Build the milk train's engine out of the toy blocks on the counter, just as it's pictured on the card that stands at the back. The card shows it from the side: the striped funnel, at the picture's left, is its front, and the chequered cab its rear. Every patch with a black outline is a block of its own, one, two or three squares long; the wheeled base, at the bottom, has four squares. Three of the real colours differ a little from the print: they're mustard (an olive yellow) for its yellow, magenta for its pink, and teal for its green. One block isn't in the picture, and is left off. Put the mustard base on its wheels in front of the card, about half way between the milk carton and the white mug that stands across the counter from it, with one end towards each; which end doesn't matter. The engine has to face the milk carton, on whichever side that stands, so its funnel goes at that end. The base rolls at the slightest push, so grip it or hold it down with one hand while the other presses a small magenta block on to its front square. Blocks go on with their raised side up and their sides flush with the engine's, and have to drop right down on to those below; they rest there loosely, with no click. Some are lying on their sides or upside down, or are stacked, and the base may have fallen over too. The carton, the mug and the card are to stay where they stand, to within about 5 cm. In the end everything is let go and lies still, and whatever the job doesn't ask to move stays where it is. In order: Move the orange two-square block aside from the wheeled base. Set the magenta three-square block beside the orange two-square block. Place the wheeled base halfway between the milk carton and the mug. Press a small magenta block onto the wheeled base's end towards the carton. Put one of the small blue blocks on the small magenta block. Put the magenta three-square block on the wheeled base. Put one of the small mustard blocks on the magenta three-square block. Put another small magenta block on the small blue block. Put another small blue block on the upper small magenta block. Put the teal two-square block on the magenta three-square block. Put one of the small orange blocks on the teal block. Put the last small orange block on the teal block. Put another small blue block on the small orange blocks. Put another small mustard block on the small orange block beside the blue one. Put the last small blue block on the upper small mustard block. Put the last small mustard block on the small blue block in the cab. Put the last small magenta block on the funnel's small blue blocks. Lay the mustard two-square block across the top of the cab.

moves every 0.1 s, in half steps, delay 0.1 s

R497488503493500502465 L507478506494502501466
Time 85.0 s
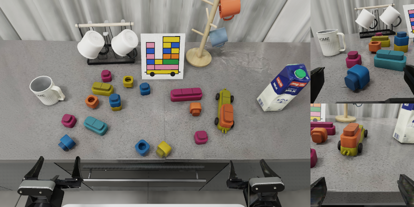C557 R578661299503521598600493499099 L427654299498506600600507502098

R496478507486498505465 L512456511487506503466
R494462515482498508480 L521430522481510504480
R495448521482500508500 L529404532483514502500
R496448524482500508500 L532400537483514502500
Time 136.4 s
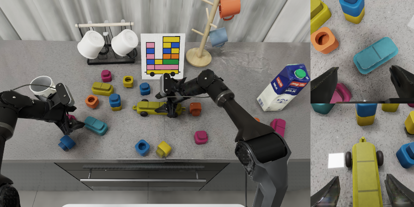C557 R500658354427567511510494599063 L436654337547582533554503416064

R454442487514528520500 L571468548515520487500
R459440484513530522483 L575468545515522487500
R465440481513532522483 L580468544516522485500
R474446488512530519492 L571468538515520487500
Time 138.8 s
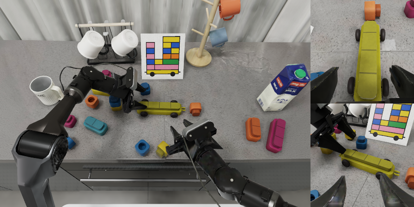C557 R524642321462535586592502540047 L493658357579561509506507400064

R577524490509526488500 L532460495509506490500
R572526493508524485500 L530458495509506490500
R563524497508522485500 L528456494509506490500
R549516502510516484500 L526452494511504488500
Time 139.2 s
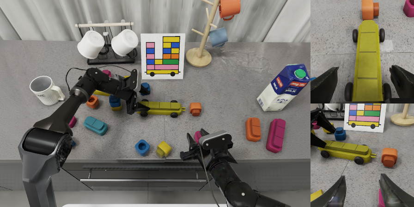C557 R537648317476538589597505524047 L495661357579561506503506400064

R535516510510512484500 L522450493511504488500
R521514515508506483500 L520450493511504490500
R512514517508504483500 L518452492509502490500
R509510521508502483500 L518452492509502490500
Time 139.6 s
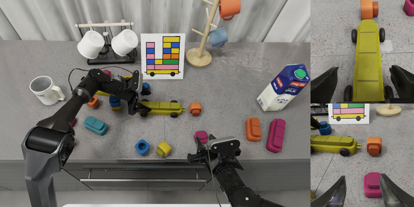C557 R543652315482541589598507516047 L496663357579561505502506400064

R505508520511500482500 L518450494509502490500
R504508519509498482500 L516450492509502490500
R500508518509498482500 L516448492509502490500
R499508520509498480500 L518448492509502490500
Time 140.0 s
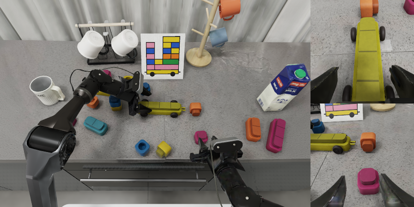C557 R545654316485543589599509512047 L497664357579561505502505400064

R499510520509498480500 L518448492509502490500
R499506520509496480500 L516446492509502490500
R495500519512494478500 L516444494509502490500
R491498518512492478500 L514442493509502490500
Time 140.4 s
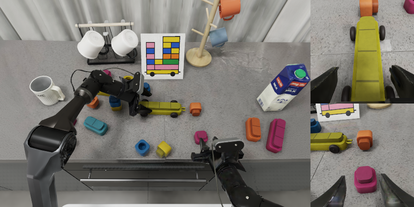C557 R547655316486544589599511510047 L497665357579561504501505400064

R491496518512492478500 L516442494509502490500
R491496518512492478500 L516440494511502490500
R491498518512492476500 L512444493510502492500
R490494516513492479500 L508456492508502494500
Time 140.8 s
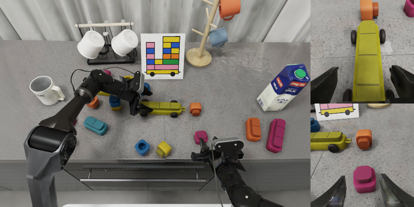C557 R546657316487544589599508510047 L498661357581559505502507400064

R493488513512492484500 L503474495
R496486509511494490500 L501490496
R498486508508496494500
R499490504505498497500
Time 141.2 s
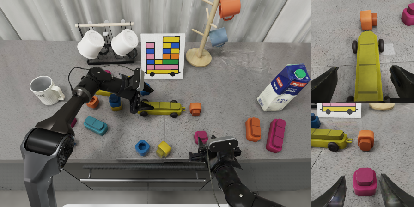C557 R545656318487542590599501514047 L499658356582557506501509400064

R500494502
R500496502
hold
R501512515502502499491 L508518500498502501500
R499526529502504499491 L516534500496506501500
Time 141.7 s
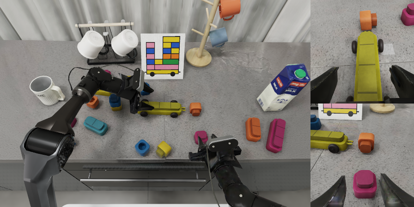C557 R545656319488541590599499514043 L499658356582557506501509400064

R499536537500504500495 L525550500494506501500
R497544536500502502500 L527562498493506502500
R499536531 L523560499493504502500
R502526525 L518552502
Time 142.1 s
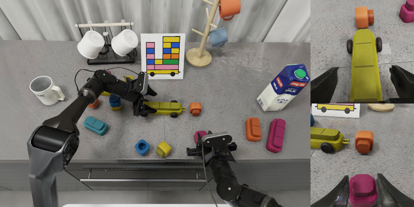C557 R545663325490541590599497513038 L503664355582558500496506400064

R504516519501504504500 L513540505
R505510514501506504500 L509534506
R507506506501506504500 L505528503
R508502502501506506500 L501524502
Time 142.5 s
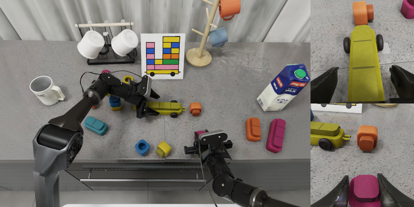C557 R544667327488543590599497514038 L505667356582558501496507400064

R508498500501506506493 L500520502
R508498500499506504493 L500520502
R510496500501506504500 L500520502
R510496500501506504500 L500518500
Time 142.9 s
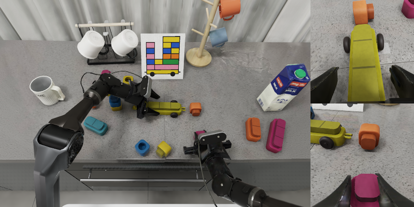C557 R543667327488543589599497515032 L505668356582558501496507400064

R510496500501506504500 L500516500
R510496500501506504500 L500510500
R510496500501506504468 L500504500500500500460
R510496500501506504468 L500500500500500500460
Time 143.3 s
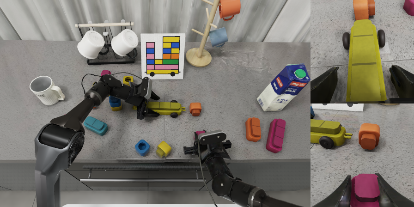C557 R543667327488543589599497515026 L505670356581558501497506400050

R508496500501504504475 L500500500500500500460
R508496500501504502475 L500500500500500500460
R508496500501504502475 L500500498500500500460
R506496499 L498500500500500500460
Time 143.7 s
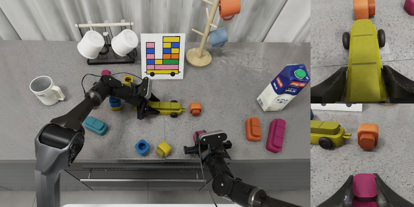C557 R544667327488543589599499514026 L505670356581558501497506400042

R504496501 L498500500
R502496500
R501476502
R499456504
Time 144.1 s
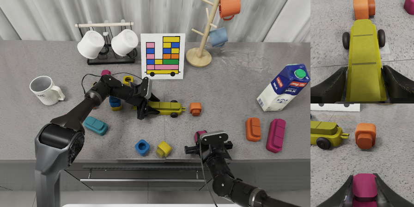C557 R545667327489543590599500512026 L505670356581558501497506400042

R482438516502502499490
R462430530504502501490
R455434534
R445440540506500499490
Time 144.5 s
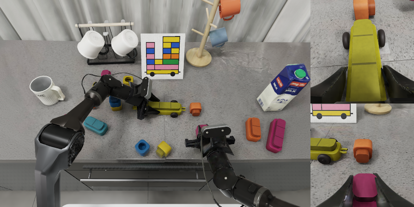C557 R543656331493540591600501507026 L505670356581558501497506400042

R436450544504500499490
R427452548506502499490
R440464535
R436468534502498499490
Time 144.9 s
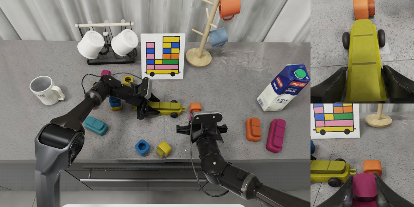C557 R536649338498538592600501502026 L505670356581558501497506400042

R430470534502500500490
R426468535
R434472527502496500490
R449488525500494500490
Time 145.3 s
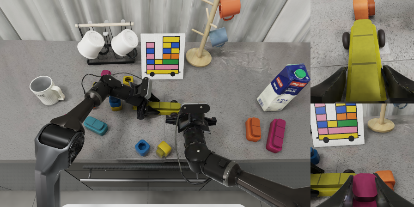C557 R528646344503539592600501496026 L505670356581558501497506400042

R462500522500494500490
R466506521500492500490
R471502520500490500490
R473498518501490502490
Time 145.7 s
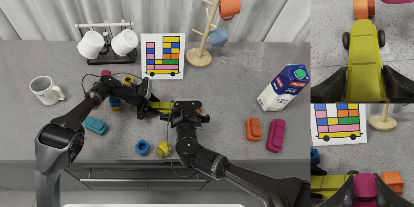C557 R526650346506541591600498494026 L505670356581558501497506400042

R471494516501490502490
R470494515501490504490
R468494515501488504490
R470492513503488505490
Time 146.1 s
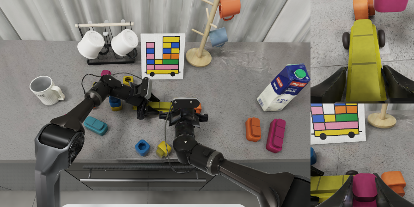C557 R526652348508542590600497492026 L505670356581558501497506400042

R471488509503488505490
R472484506505488505490
R470480505505486505490
R472478506505486505490
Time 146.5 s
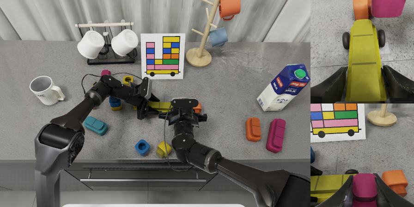C557 R526653349509543590600497492026 L505670356581558501497506400042

R472478506505486505490
R472478506505486505490
R477480503505488503490
R485484501503492503490
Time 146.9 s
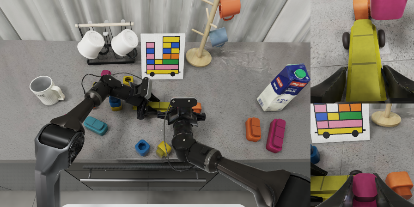C557 R523653349504543590600499496026 L505670356581558501497506400042

R494486501
R496490499
R500494500
hold
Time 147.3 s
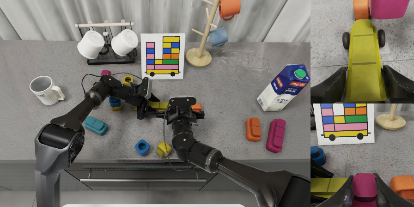C557 R522651350502542591600500498026 L505670356581558501497506400042

hold
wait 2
R501508515
R500514527
R500520535499498498490
